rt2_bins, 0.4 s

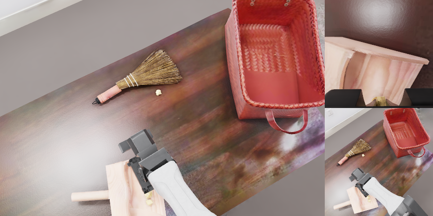R 256 -29 32, 20 15 -97, -28 -94 -20, 16. Camera 162 14 1005, 23 -24 -94, -72 -69 0

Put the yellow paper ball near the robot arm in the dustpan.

0 128 128 128 128 128 127 149
